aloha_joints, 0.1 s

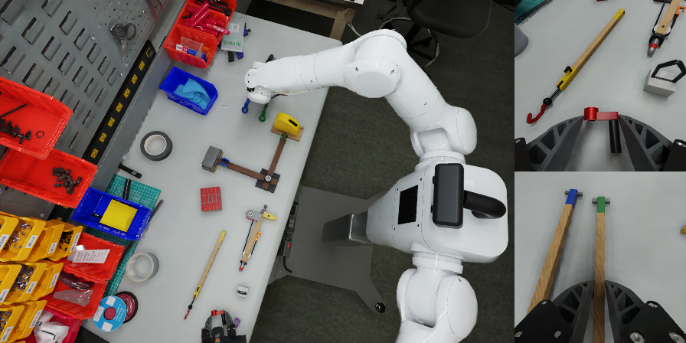R joints 36 -81 -91 -74 -121 -17 -57, 479 -411 29, -5 -48 -88, -100 9 1, 11. L joints -30 -23 59 -61 -61 -14 -66, 476 406 34, 32 -52 -79, -92 -37 -13, 40. Camera 406 179 966, 6 -26 -96, -98 -22 0
[-0.526, -0.404, 1.025, -1.061, -1.073, -0.244, -1.158, 0.51, 0.635, -1.409, -1.588, -1.298, -2.106, -0.296, -0.989, 0.14]

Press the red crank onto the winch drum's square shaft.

[-0.713, -0.294, 1.037, -1.253, -0.833, -0.347, -1.056, 0.37, 0.635, -1.409, -1.588, -1.298, -2.106, -0.296, -0.989, 0.00]
